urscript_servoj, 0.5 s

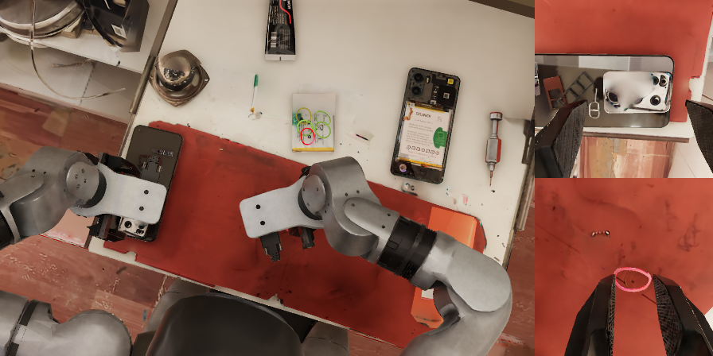R joints -79 -38 72 -14 12 44 69, 220 -7 44, -16 23 -96, 84 55 -1, 25. L joints -95 108 -108 -37 -33 25 -50, 170 200 55, 2 -27 -96, -100 -7 0, 71. Camera 101 -11 932, 18 6 -98, 30 -95 0
servoj([-1.3812, -0.6710, 1.2574, -0.2449, 0.2123, 0.7696, 1.2081]) # right
rq_move(178) # right
servoj([-1.6643, 1.8908, -1.8767, -0.6529, -0.5684, 0.4446, -0.8746]) # left
rq_move(35) # left

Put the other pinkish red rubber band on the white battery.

servoj([-1.4062, -0.6150, 1.2209, 0.0110, 0.2264, 0.7628, 1.2164]) # right
rq_move(198) # right
rq_move(37) # left
